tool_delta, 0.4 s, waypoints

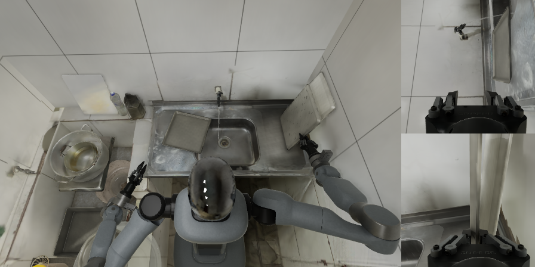R 549 1091 611, -6 32 94, 99 16 1, 13. L -340 1122 448, 42 0 91, 0 100 0, 49. Camera 1266, -2 87 50, 100 2 0

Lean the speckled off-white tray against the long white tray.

R499500500500500500547 L500500500500500500501
